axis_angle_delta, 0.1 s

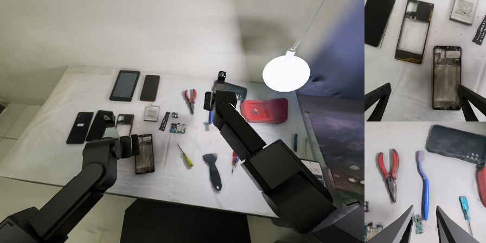R 619 -111 108, 54 -5 -84, -11 -99 -1, 32. L 428 234 108, 44 8 -89, 17 -98 -1, 92. Base. Camera 218 23 644, 50 0 -86, 1 -100 1

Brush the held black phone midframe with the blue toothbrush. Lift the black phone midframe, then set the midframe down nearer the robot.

done
